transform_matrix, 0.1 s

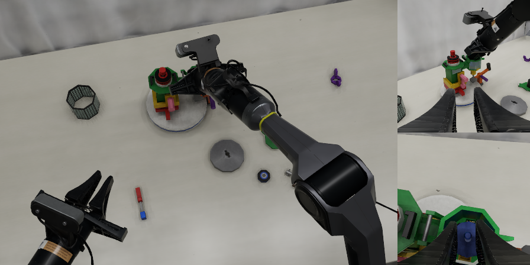R 524 -60 139, 63 16 -76, 23 -97 -1, 16. L 260 145 246, 84 -51 -17, -52 -86 0, 17. Camera -6 9 986, 42 -5 -91, -13 -99 0
right matrix: 0.738 0.232 0.634 0.524 0.167 -0.973 0.162 -0.060 0.654 -0.014 -0.756 0.139; gripper: 0.016
left matrix: 0.144 -0.515 0.845 0.260 -0.088 -0.857 -0.508 0.145 0.986 -0.001 -0.169 0.246; gripper: 0.017

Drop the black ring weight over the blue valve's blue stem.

right matrix: 0.739 0.230 0.633 0.521 0.167 -0.973 0.160 -0.063 0.652 -0.013 -0.758 0.145
left matrix: 0.145 -0.514 0.846 0.260 -0.087 -0.858 -0.506 0.145 0.986 -0.001 -0.169 0.246
